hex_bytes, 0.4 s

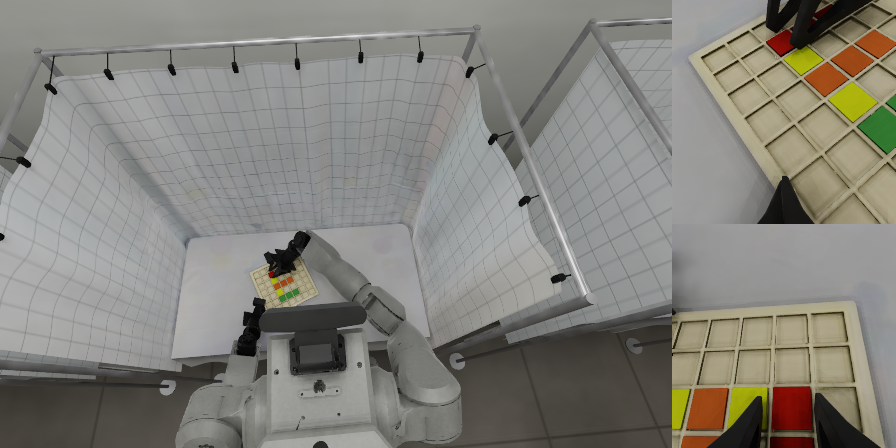R -263 1334 438, -66 61 -43, -46 12 88, 32. L -291 1336 301, 7 62 78, 98 11 -17, 0. Camera 1355, 0 90 45, 100 0 0

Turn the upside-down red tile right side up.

7F980C7F181081D7FEA7F800800800800800800FFF
